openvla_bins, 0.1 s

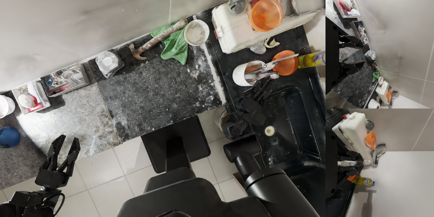R 421 -114 665, 61 -79 1, 79 61 0, 13. L -343 112 613, 20 -91 36, 98 21 -1, 43. Camera 880, -3 10 -99

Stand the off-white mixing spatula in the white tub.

127 127 129 128 128 128 0 128 128 128 128 128 128 107
